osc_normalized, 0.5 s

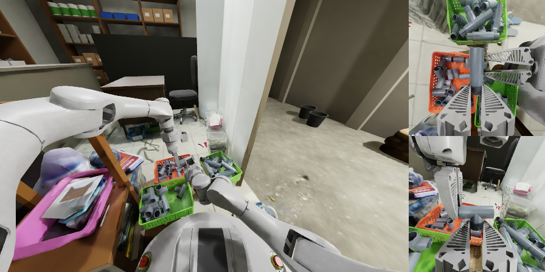R 570 121 186, 81 29 -51, 42 -89 16, 35. L 573 192 203, -6 -9 -99, -91 -40 9, 28. Base. Camera 40 23 759, 84 0 -55, 0 -100 0

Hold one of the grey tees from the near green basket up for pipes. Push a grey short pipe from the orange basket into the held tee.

[0.009, -0.006, 0.007, 0.000, 0.000, 0.000, 1.00, 0.042, -0.071, 0.010, 0.003, -0.004, -0.002, 1.00, 0.000, 0.000, 0.000]
